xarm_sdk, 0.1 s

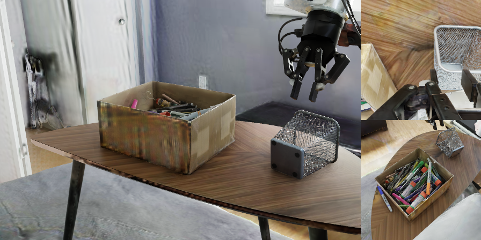R 447 -60 127, 2 48 -88, -99 12 4, 35. Camera 179 780 381, 53 -78 -35, -83 -56 0
arm.set_servo_cartesian([446.9, -59.8, 127.1, 177.1, 28.5, -98.2])
arm.set_gripper_position(342)

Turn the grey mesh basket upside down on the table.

arm.set_servo_cartesian([434.7, -36.4, 139.6, 178.0, 14.2, -99.3])
arm.set_gripper_position(443)
